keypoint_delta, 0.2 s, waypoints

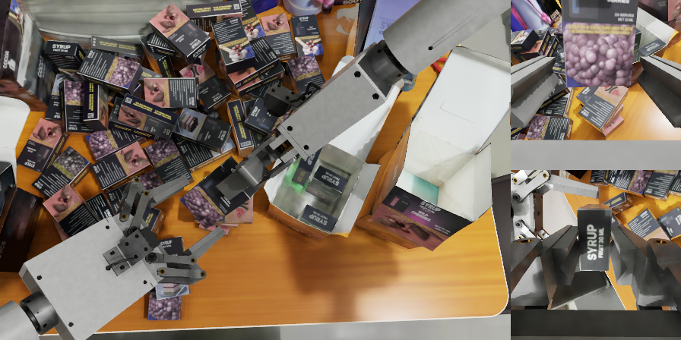R -8 463 124, -61 73 -30, 43 63 65, 25. L -60 516 96, 62 54 57, 59 17 -79, 67. Camera 728, 2 96 28, 100 -2 0

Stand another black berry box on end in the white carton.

R510484504503507507497497497 L490490490503501497497499503
